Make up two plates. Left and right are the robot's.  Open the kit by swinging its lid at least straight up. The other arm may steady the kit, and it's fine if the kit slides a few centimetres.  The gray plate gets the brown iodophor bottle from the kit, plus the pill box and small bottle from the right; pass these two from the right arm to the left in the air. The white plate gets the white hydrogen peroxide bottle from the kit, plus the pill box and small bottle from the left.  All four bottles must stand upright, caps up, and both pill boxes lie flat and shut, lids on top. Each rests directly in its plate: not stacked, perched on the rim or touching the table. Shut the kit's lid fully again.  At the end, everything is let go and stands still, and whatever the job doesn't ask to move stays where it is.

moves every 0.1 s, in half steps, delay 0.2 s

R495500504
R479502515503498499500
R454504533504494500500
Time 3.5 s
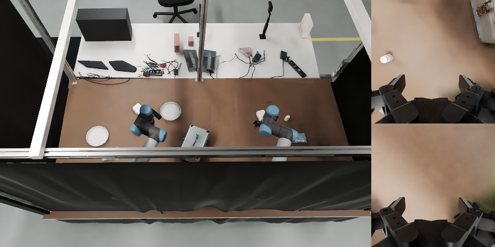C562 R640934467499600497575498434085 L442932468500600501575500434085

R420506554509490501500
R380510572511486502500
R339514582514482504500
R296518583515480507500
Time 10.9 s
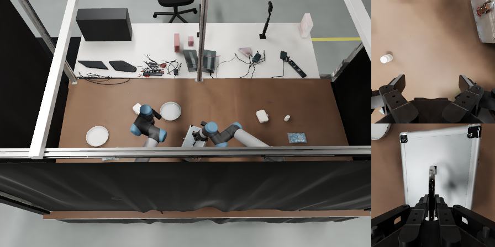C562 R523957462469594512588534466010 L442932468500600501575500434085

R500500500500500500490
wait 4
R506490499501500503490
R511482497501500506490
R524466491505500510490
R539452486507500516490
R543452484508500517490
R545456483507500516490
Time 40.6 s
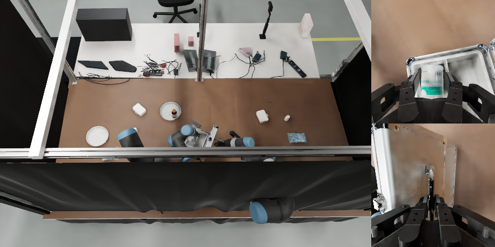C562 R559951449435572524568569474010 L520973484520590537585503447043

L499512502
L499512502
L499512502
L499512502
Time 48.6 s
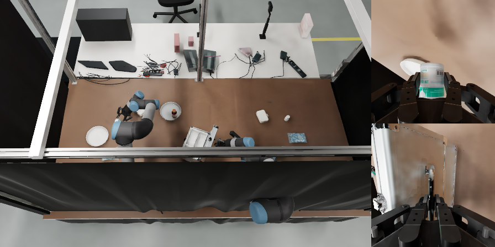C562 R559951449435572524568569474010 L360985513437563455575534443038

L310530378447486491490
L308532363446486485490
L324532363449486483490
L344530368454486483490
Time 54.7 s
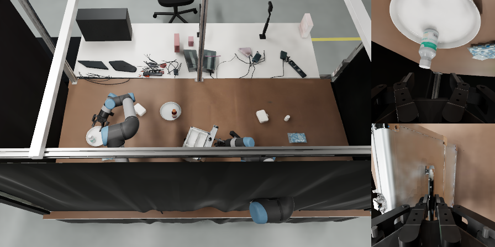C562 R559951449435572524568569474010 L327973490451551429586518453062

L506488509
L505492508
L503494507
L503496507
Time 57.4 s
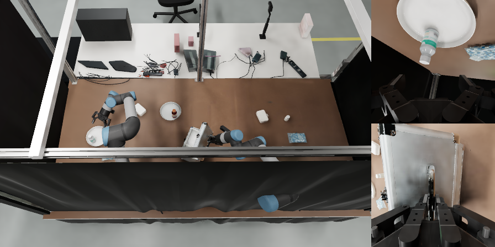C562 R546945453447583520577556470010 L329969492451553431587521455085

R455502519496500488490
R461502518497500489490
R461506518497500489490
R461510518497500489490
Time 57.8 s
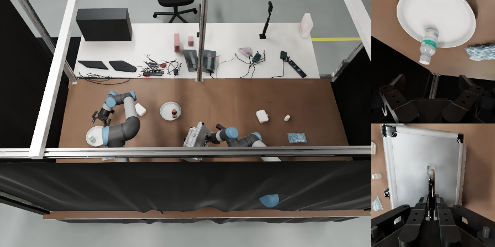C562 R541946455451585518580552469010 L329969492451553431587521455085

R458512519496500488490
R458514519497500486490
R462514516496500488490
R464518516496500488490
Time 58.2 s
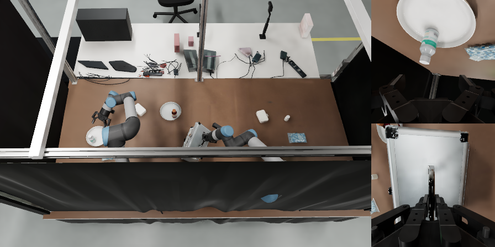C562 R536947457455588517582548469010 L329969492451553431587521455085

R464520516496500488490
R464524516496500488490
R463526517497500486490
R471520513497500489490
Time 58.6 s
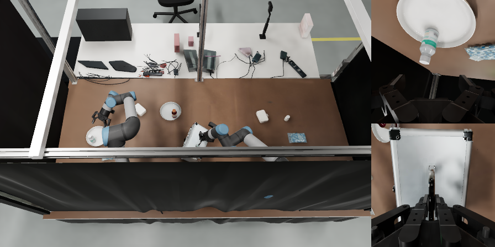C562 R532949459460590515584543468010 L329969492451553431587521455085

R473524514497500489490
R474526512497500489490
R477524511498500492490
R480522509498500492490
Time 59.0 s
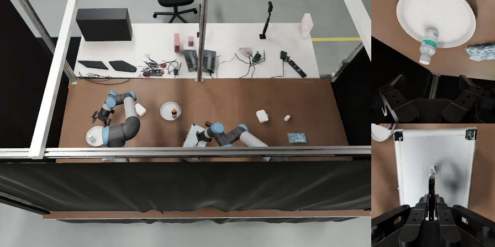C562 R528952460464592513586538467010 L329969492451553431587521455085

R483518508498500492490
R489512507499500494524
R492508505499500497524
R495504504499500497524
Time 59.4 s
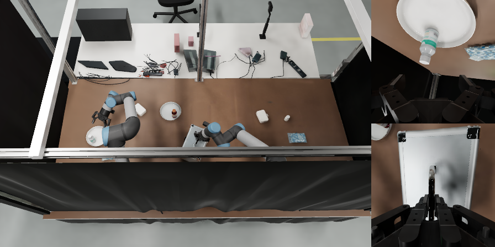C562 R526955461467594512588535467010 L329969492451553431587521455085

R498502503500500500524
R498500503500500500515
hold
hold
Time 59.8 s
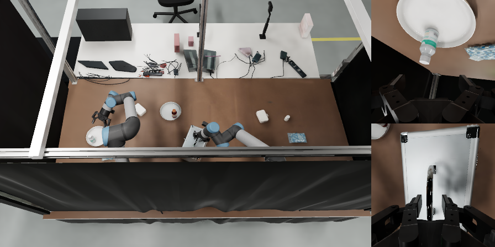C562 R525956461468594512588534467034 L329969492451553431587521455085

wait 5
R499476502
R499452502
R499432502501500498540
R500416500499500497540
R500430500499500497540
R499450497501500498540
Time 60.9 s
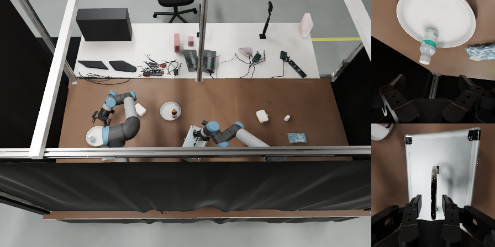C562 R525950462468594512588534467034 L329969492451553431587521455085

R499470497501500498537
R500484496500500500523
R500490496500500500511
R500494496500500500511
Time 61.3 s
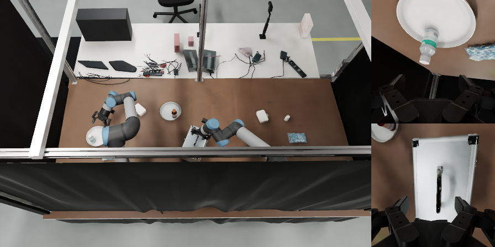C562 R525945462469594512588533467074 L329969492451553431587521455085

R500494496
R500496496
R500496496
R502496497
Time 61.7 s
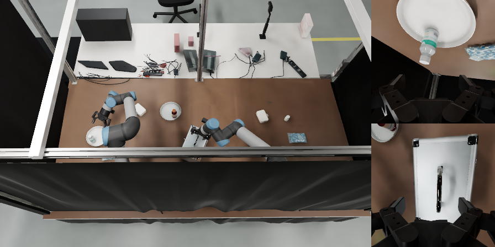C562 R525944462469594512588533467085 L329969492451553431587521455085

R502496497
R502496497
R502496497
R499498497
R499498497
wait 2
L504502505503498502500
L518510516513494506500
L538524533526488511500
L562540555543480517500
L590556579561472523500
L617566600577462524500
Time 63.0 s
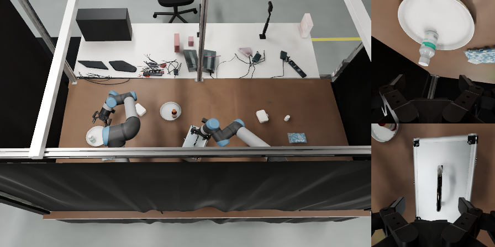C562 R525944462469594512588533467085 L332971495452556433587527459085

L640574619590454525500
L663576636602446521500
L684574647608440515500
L699568653611436507500
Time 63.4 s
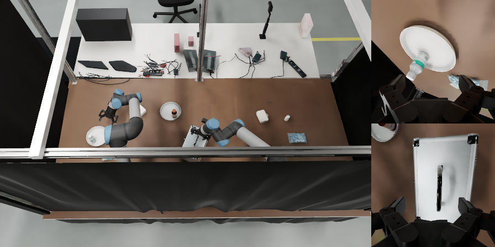C562 R525944462469594512588533467085 L346979507455571446588545486085

L713556655610434497500
L665538618583450495500
L669528611578450487500
L670516605575452481500
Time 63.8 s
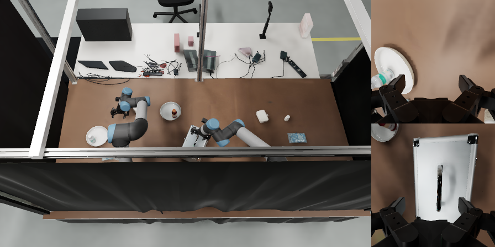C562 R525944462469594512588533467085 L369987525463589473584545530085

L680508604574452475500
L682500598572452471500
L669494583563458471500
L645490566550466472500
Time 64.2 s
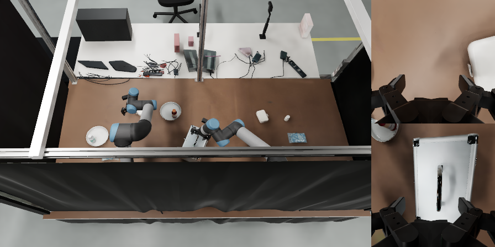C562 R525944462469594512588533467085 L389990537473596495578525557085

L608490546537476478500
L571492530524484484500
L542494516514490490500
L523496509508496495500
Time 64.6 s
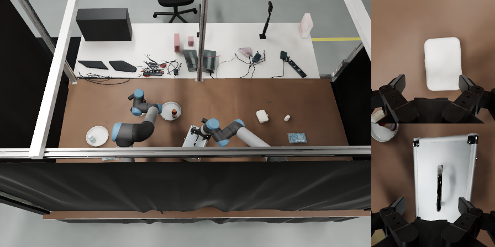C562 R525944462469594512588533467085 L405989545483598512571504571085

L511498505
L506498501
L504500500
hold
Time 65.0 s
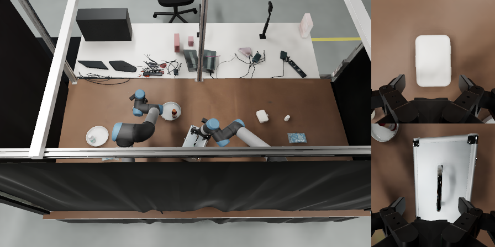C562 R525944462469594512588533467085 L407988546485598514569500572085

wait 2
L502512501
L503522499500498500500
L503534499
L503542499500496500500
L503544499
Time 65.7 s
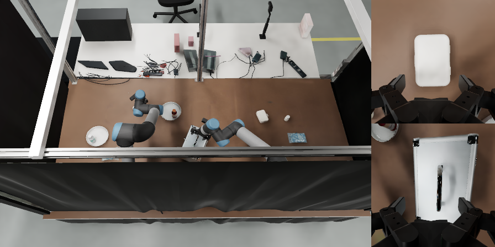C562 R525944462469594512588533467085 L408989546485598515569500572085

L503544499498496499500
L501540498
L501538498
L500534500
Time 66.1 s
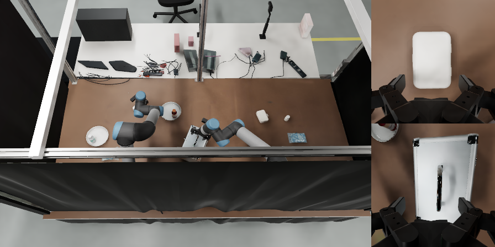C562 R525944462469594512588533467085 L408994546485598515568500573085

L498532499
L498532499
L498530499
L497528501
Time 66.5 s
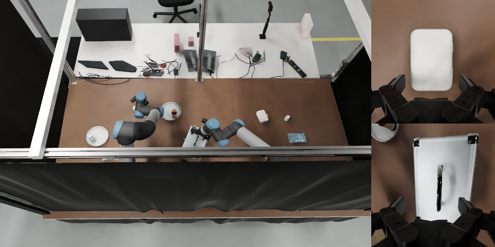C562 R525944462469594512588533467085 L408997546485598514568500573085

L497526501
L496524500
L496522500
L497520498
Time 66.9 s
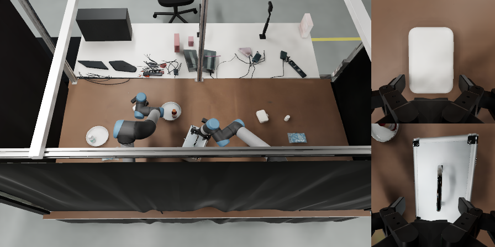C562 R525944462469594512588533467085 L408999546485598514568500573085

L497520498
L497518498
L497518498
L497516498
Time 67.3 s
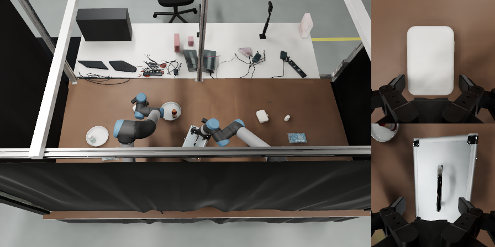C562 R525944462469594512588533467085 L408999546485598514568500573085

L496516500
L496516500
L494516499
L494514499
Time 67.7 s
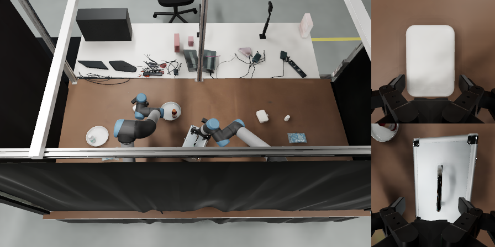C562 R525944462469594512588533467085 L408999546485598514568500573085

L494514499
L495514497
L497516498
L497516498
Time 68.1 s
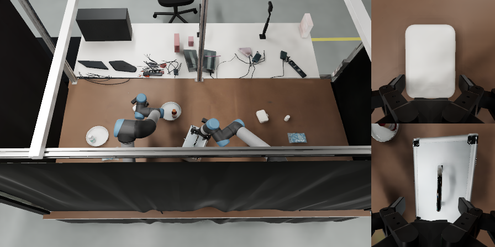C562 R525944462469594512588533467085 L408999546485598514568500573085

L497514498
L497512498
L497510498
L497508498
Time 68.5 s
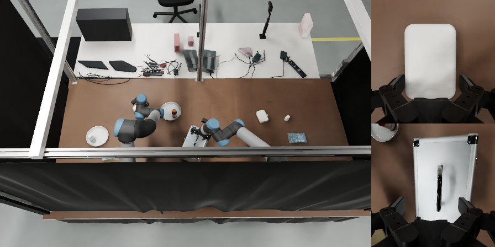C562 R525944462469594512588533467085 L408999546485598514568500573085

L497508498
L497506498
L497504498
L498500499
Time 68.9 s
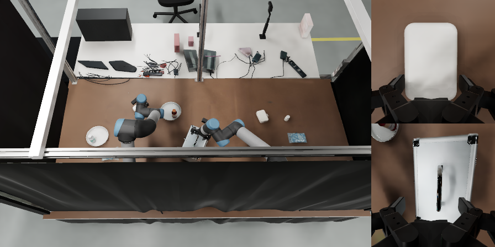C562 R525944462469594512588533467085 L408999546485598514568500574085

hold
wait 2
L500498500502498501474
L500498500502498501474
L500498500500498500474
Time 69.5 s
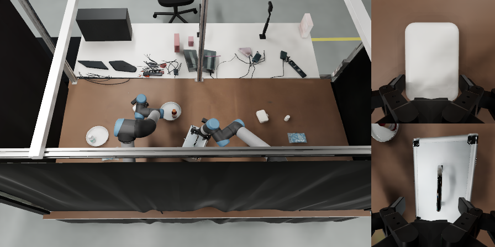C562 R525944462469594512588533467085 L407999546485598514568500574085

hold
L501498503500500500485
L502498501500500500488
L501498503500500500488
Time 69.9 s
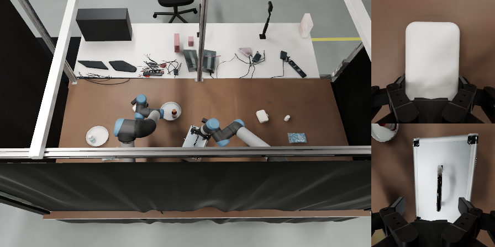C562 R525944462469594512588533467085 L407999546485598514567500574071

L501498503500500500488
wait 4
L502484501
L502468501
L502454501
L502442501
L502452501
L502464501
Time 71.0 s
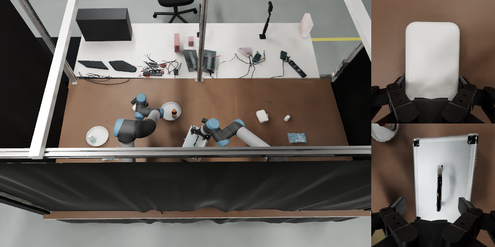C562 R525944462469594512588533467085 L407999546485598513567501574071

L502476501
L502484501
L501488503
L501490503
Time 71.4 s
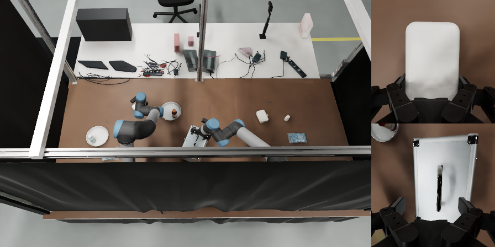C562 R525944462469594512588533467085 L407998546485598513567501574071

L501494503
hold
hold
hold
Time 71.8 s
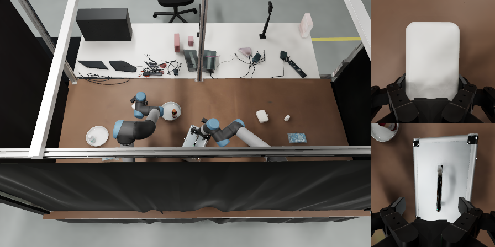C562 R525944462469594512588533467085 L407997546485598514567500574071

hold
L475498491500496500490
L408492469500486500490
L313484429500470500490
L217476375500452500490
L252482384500458500490
L315488404500468500490
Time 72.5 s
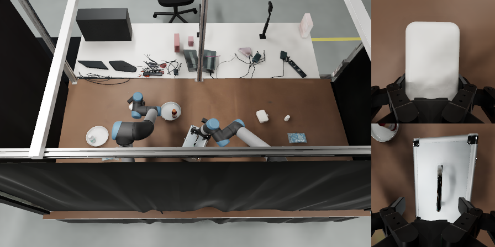C562 R525944462469594512588533467085 L394996542484598513562500579071

L285484368500462500490
L248480319500452500490
L284482339500458500490
L339488373498468499490
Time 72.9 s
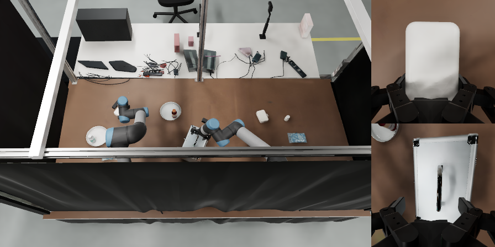C562 R525944462469594512588533467085 L366993528482598510547500588071

L335486349498466499490
L336486335498464499490
L350488339498466499490
L387492374498474499490
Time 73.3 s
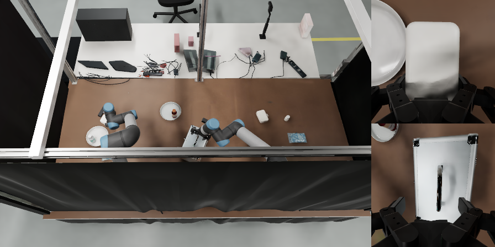C562 R525944462469594512588533467085 L343991510480598507533499594071

L432498416498484499490
L464502452498492499490
L484504473
L493504484
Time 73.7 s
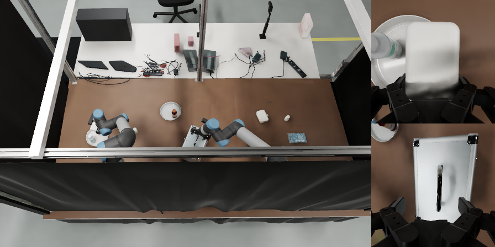C562 R525944462469594512588533467085 L330989496480598505523499597071

L497504489
L500504493
L500504493
L500504496
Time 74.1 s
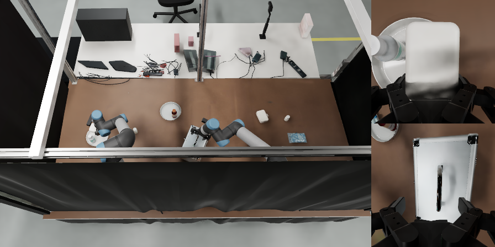C562 R525944462469594512588533467085 L329989495480598505522500597071

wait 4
L499512494
L497522489
L493532484
L493540481
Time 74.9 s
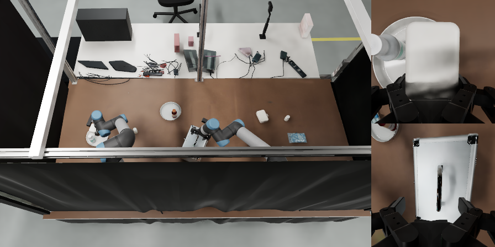C562 R525944462469594512588533467085 L329990494480598505522500597071

L491544480
L493540481
L494542487
L495544492
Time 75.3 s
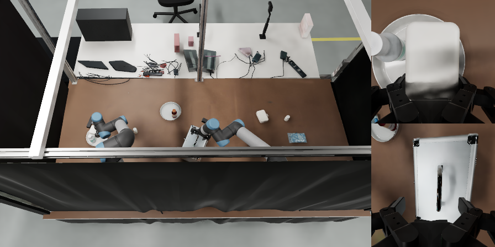C562 R525944462469594512588533467085 L328994492480598505522500597071

L498548496
L498542499
L500538500
L500534500
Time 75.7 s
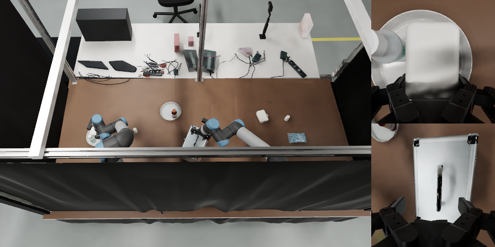C562 R525944462469594512588533467085 L328999491480598505522500597071

L500524500499500502514
L500518500499500502512
L500512500500500500512
L502508501500500500512
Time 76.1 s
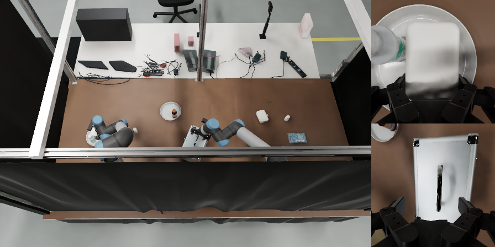C562 R525944462469594512588533467085 L328999491480598505522500597071

L502506501500500500510
L502506501
L502506501
L502506501
